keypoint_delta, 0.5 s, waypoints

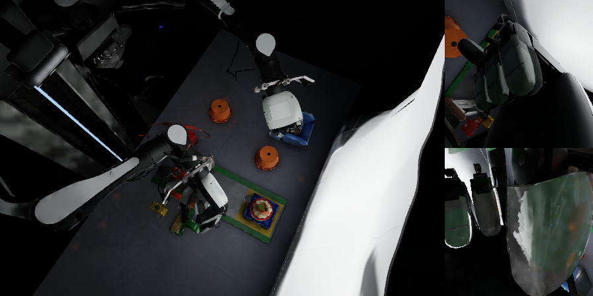R -77 728 68, -28 82 -49, -88 -1 48, 39, tips 33 103 73, 35 40 79, 22 75 8, 38 73 -4, 53 71 -16. L 177 709 357, -5 100 -1, 22 0 -97, 29, tips 27 -101 79, 26 -45 81, 19 -74 16, 35 -73 4, 52 -73 -8. Camera 850, 0 93 37, 100 0 0

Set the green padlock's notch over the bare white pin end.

R501507499465499520532500483t500500500 L500500500501500495499500505t500500500i500500500
